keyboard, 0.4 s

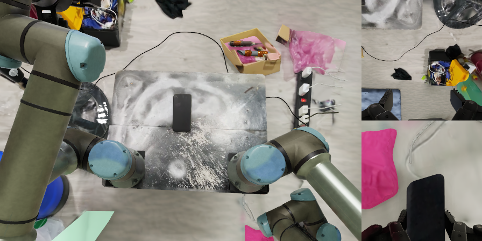R 437 1229 -96, -11 99 4, 29 0 96, 57. L -280 545 495, 2 86 51, -100 0 3, 87. Camera 981, -2 95 30, 100 2 0

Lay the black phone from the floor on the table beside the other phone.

R> d39 r26 w21 q6 x41
